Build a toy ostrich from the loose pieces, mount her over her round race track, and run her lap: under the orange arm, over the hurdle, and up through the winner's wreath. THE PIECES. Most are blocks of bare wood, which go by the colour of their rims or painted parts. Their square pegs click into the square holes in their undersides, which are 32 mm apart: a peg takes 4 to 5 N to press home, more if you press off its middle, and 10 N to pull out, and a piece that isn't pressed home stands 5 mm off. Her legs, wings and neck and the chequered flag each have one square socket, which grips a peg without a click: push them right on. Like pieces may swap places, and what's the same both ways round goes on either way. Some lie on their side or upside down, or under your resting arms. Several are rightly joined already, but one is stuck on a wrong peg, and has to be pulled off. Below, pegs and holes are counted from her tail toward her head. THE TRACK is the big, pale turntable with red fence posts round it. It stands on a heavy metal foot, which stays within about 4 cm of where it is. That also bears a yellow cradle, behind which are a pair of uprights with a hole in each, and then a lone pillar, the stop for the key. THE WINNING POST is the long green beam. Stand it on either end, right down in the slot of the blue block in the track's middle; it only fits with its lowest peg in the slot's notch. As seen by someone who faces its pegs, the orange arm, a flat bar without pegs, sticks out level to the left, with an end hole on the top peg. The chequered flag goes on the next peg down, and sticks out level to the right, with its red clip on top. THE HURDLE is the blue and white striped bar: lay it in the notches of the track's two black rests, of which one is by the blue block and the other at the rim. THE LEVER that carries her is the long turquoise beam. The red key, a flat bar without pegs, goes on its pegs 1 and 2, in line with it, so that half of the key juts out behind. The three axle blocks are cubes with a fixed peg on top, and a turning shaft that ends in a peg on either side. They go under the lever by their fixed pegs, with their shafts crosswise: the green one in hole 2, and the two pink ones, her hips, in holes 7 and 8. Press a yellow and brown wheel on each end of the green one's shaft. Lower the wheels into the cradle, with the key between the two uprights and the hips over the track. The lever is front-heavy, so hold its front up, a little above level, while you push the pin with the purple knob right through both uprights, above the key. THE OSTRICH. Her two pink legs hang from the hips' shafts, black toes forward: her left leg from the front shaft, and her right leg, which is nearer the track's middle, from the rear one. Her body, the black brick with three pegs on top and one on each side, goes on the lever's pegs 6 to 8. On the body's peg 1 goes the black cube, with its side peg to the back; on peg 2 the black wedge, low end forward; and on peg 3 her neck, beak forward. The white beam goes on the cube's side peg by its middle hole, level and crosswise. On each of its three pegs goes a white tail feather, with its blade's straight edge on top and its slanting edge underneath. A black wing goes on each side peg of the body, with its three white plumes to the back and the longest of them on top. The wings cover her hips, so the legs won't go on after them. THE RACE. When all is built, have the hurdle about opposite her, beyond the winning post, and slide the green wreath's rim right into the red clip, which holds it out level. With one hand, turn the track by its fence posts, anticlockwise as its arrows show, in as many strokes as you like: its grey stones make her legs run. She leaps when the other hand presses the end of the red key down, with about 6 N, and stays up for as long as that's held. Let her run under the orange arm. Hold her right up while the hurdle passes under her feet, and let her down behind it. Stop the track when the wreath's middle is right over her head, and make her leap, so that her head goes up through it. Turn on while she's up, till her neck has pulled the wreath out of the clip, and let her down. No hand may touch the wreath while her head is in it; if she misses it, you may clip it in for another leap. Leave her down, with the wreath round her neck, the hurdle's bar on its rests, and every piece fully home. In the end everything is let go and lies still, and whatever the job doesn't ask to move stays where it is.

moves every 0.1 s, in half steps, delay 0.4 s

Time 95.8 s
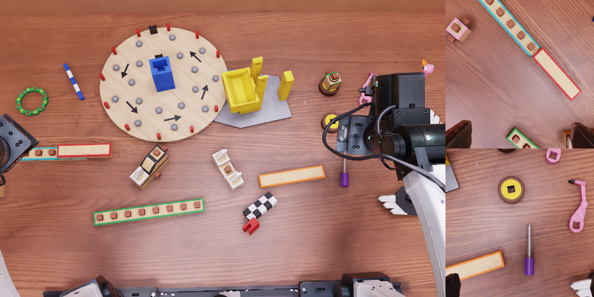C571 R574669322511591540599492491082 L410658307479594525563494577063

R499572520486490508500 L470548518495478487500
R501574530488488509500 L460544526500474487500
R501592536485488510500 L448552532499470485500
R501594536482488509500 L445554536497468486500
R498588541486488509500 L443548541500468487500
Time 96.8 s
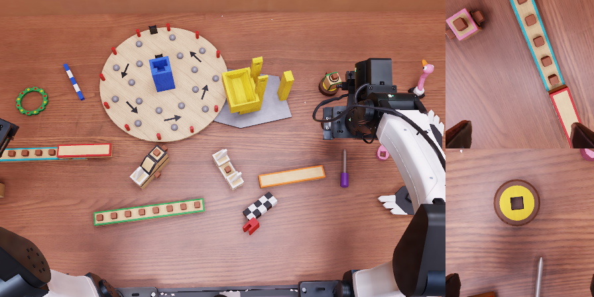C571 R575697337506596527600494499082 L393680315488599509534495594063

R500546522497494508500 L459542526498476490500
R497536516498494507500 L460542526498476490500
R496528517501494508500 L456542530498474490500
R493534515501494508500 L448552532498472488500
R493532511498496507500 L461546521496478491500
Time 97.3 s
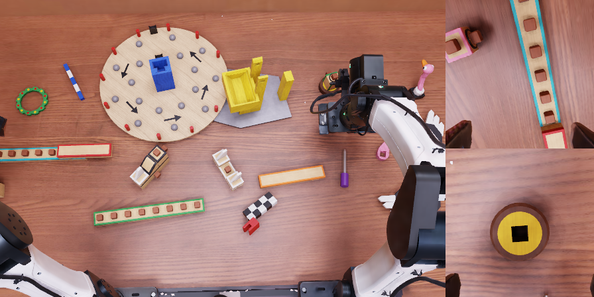C571 R576706343504597525600495503082 L383691320493600503518498598063

R493522505498496507500 L472542517499482492500
R494516502498496507500 L477532517500484494500
R495512504500496506500 L477532517500486496500
R495514504500496506500 L479534512500488494500
R494514502500496506500 L482530509500490496500
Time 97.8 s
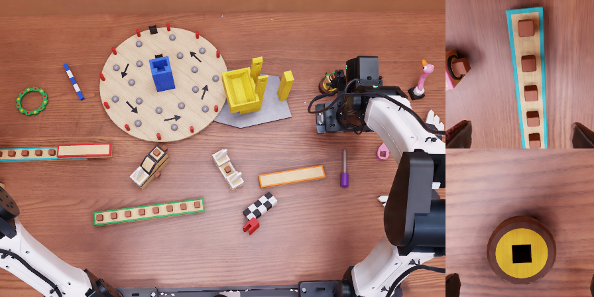C571 R575709345503597525600496504082 L376700324498600500505500600063

R494514500498496507500 L486524509501492497500
R496514500498496507500 L493520509501494497500
R496514500498496507500 L495520510
R494514500498496507500 L496522512
R494514500498496507500 L498524511
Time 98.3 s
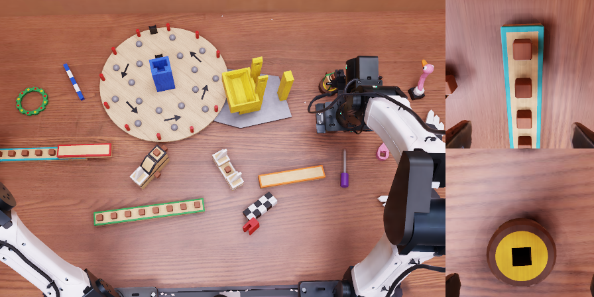C571 R575709345503596526600496504082 L373705325501600498500502600063

R496514500498496507500 L501524508
R496514500498496507500 L504522505
R493514498498496507500 L506524500
R496514500498496507500 L506522500
R496514500498496507500 L506522500
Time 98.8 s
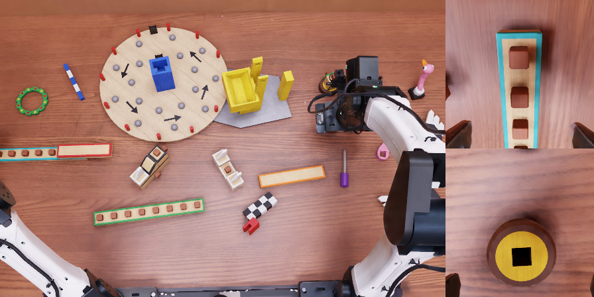C571 R575709345503596526600496504082 L372707326499600499499501600063

R496514500498496507500 L506522498
R494514500498496507500 L506522498
R494514500498496507500 L506522498
R495514498498498505500 L506522500
R497512499498498505500 L506522500
R497512499 L506520498
R497512499 L504516499
R497512499 L504514499
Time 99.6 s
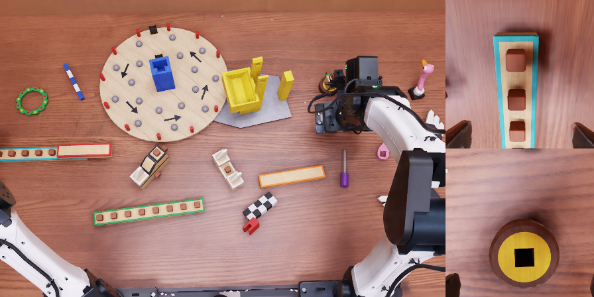C571 R575709345502597526600497504082 L372707326500600499499501600063

R497510499 L504514499
R500508500 L506514498
R500506500 L504514499
R502506499 L506514498
R502506499 L504514499
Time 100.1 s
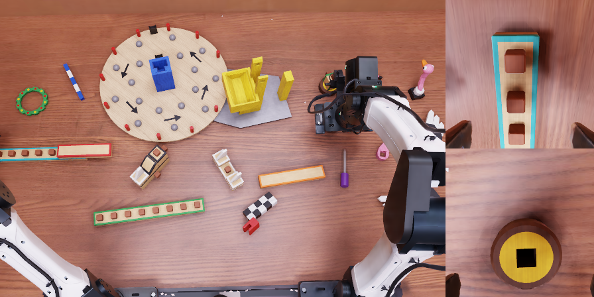C571 R574710345501597525600497505082 L372708326500600499499501600063

R502506499 L504514499
R502506499 L506514498
R502506499 L504514499
R502506499 L506514498
R500506500 L504514499
R499504498 L504514499
L504514499
L504514499
L506514498
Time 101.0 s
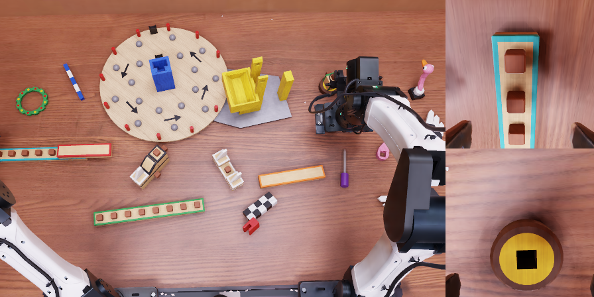C571 R575710345500597525600499505082 L372708326500600499499501600063

L504512499
L504508499
L502506499
L502504499
L502504499
L502504499
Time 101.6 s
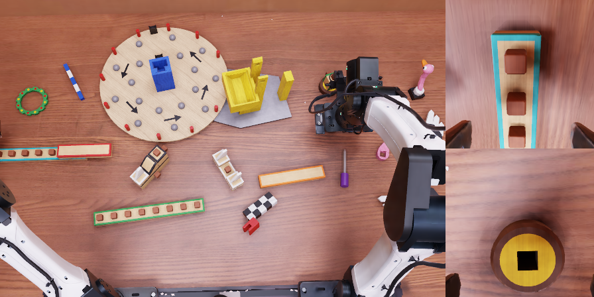C571 R575710345500597525600499505082 L373709326501600499498501600063

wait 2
R501510504500498500500 L503516497
R502518510 L502528495
R504524509500496500500 L505530492499496498500
R502522506 L504524494
R500516504 L503520497
R499516503 L501518497
R498518501 L501518497
R498520501 L503520497
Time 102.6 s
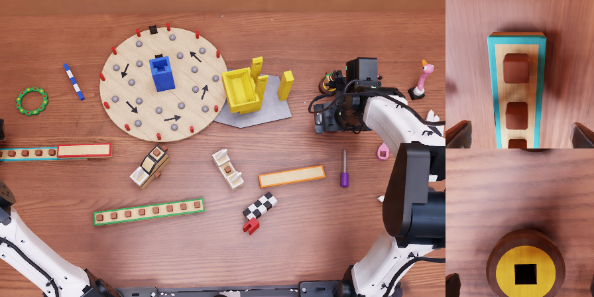C571 R575713347500596527600499506082 L373714326501600499497501600063

R498518501 L501520497
R497516499 L503514497
R499510496 L501508497
R499508496
R499506496
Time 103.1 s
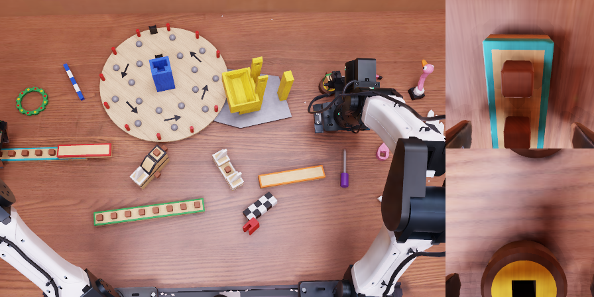C571 R575715348500596527600498507082 L373717326501600499497501600063

R499506496
R499506496
R499506496
R499506496
R499506496
R499506496
R499506496
R499506496
R499506496
R499506496
R499506496
R499504498
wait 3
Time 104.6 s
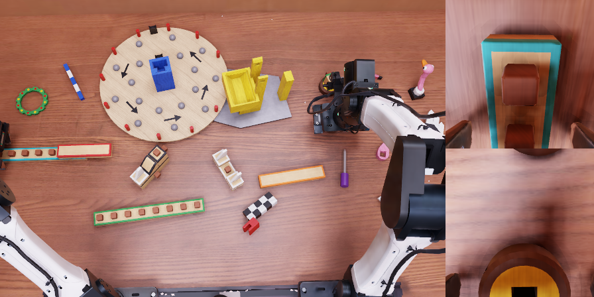C571 R575716348499597526600499507082 L374718326501600499497501600063

hold
R498500501500500500494 L500500500500500500494
R500500500500500500494 L500498500500500500494
R500500500500500500488 L500498500500500500488
R498498501500500500488 L500500500500500500488
R498500501500500500488 L500500500500500500488
R500498500500500500488 L500500500500500500488
